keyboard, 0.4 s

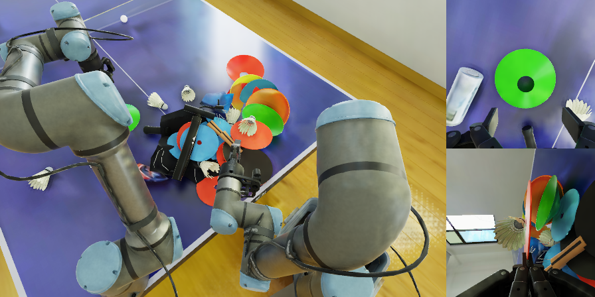R 51 759 528, 18 15 97, -2 99 -15, 1. L -468 738 770, 0 100 -1, 49 1 87, 88. Camera 922, 0 83 55, 100 0 0

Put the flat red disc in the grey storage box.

R> d82 f1 w15 e11 x1
